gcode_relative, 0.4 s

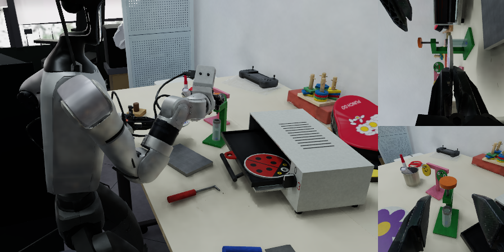R 349 64 176, 59 79 -17, 80 -60 0, 49. L 204 147 81, 96 -26 -6, -6 1 -100, 4. Camera -17 -776 510, 30 85 -42, 94 -33 0

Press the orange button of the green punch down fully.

T1 G91 G1 X0.0 Y0.0 Z0.0 A0.0 B0.0 C0.0 S49.6
T2 G91 G1 X32.4 Y-9.9 Z3.5 A0.0 B0.0 C4.4 S0.0
